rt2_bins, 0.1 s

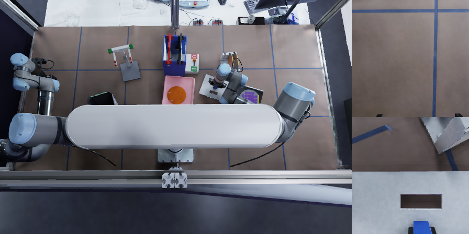R 423 -311 69, 0 0 -100, -36 -93 0, 23. L 407 855 233, -7 3 -100, 0 -100 -3, 88. Camera -141 -15 1607, 21 1 -98, -1 -100 -1

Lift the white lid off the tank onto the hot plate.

0 128 128 125 128 128 128 255 128 128 128 128 128 128 0
